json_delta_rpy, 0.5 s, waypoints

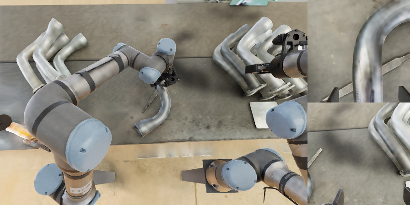R 371 -439 427, 47 2 -88, 1 -100 -2, 88. L 483 -91 133, 0 0 -100, -46 89 0, 88. Camera 1 -22 970, 40 -2 -91, -2 -100 2

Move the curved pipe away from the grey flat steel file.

{"left": {"position": {"x": 1.3, "y": 1.7, "z": -77.9}, "rotation": {"roll": 0.0, "pitch": 0.1, "yaw": 0.1}}}
